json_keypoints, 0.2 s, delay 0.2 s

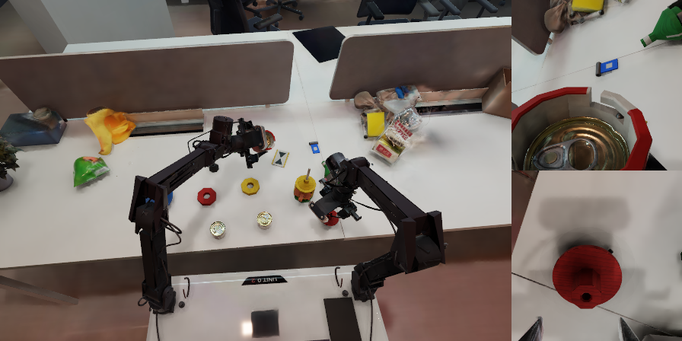R 240 -259 87, 0 0 -100, 88 47 0, 46. L 465 -32 196, 40 -81 -43, -83 -12 -54, 68. Camera -153 14 913, 57 -2 -82, -6 -100 -2
{"right": {"points": [239.7, -258.3, 207.4, 210.8, -274.2, 87.4, 269.2, -242.9, 87.4]}, "left": {"points": [417.7, 65.1, 248.3, 428.6, -37.2, 172.4, 501.9, -26.8, 220.1]}}

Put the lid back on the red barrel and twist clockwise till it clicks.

{"right": {"points": [240.8, -257.7, 162.4, 212.6, -273.3, 42.3, 269.9, -242.6, 42.4]}, "left": {"points": [417.7, 65.0, 248.3, 445.6, -34.8, 183.5, 484.8, -29.3, 208.9]}}
